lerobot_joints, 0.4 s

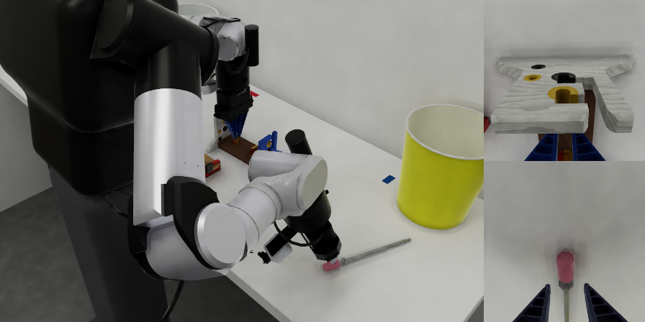R joints 28 -44 -1 -129 -24 66 131, 221 -393 48, 29 -12 -95, 37 93 0, 32. L joints -61 27 -58 -75 59 82 -60, 386 53 51, 0 0 -100, 100 5 0, 15. Camera -364 -746 822, 54 56 -62, 72 -70 -1
{"right_j1.pos": 27.7, "right_j2.pos": -43.8, "right_j3.pos": -0.8, "right_j4.pos": -128.6, "right_j5.pos": -24.0, "right_j6.pos": 65.8, "right_j7.pos": 131.5, "right_grip.pos": 31, "left_j1.pos": -61.4, "left_j2.pos": 26.7, "left_j3.pos": -58.4, "left_j4.pos": -74.9, "left_j5.pos": 58.6, "left_j6.pos": 81.9, "left_j7.pos": -59.8, "left_grip.pos": 14}

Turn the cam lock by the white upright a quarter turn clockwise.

{"right_j1.pos": 27.7, "right_j2.pos": -43.8, "right_j3.pos": -0.8, "right_j4.pos": -128.6, "right_j5.pos": -24.0, "right_j6.pos": 65.8, "right_j7.pos": 131.5, "right_grip.pos": 31, "left_j1.pos": -60.9, "left_j2.pos": 26.0, "left_j3.pos": -58.9, "left_j4.pos": -73.1, "left_j5.pos": 58.1, "left_j6.pos": 80.7, "left_j7.pos": -59.1, "left_grip.pos": 13}
